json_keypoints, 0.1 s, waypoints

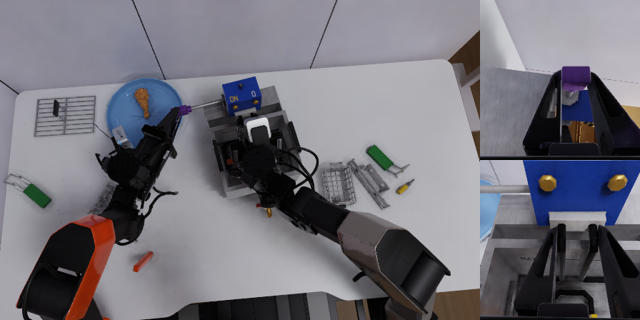R 444 -24 156, 94 15 -32, 16 -99 0, 33. L 476 128 152, 87 -48 -10, 13 3 99, 21. Camera 168 20 837, 27 -3 -96, -10 -100 0
{"right": {"points": [331.9, -42.1, 194.1, 440.0, 2.1, 155.7, 448.4, -50.3, 155.6]}, "left": {"points": [371.0, 186.0, 163.5, 478.3, 129.0, 172.1, 472.9, 127.8, 131.1]}}

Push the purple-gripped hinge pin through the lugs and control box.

{"right": {"points": [331.9, -42.0, 193.7, 442.6, -14.1, 155.4, 445.7, -33.9, 155.3]}, "left": {"points": [372.7, 176.1, 163.0, 478.5, 118.7, 160.5, 475.8, 118.1, 140.7]}}
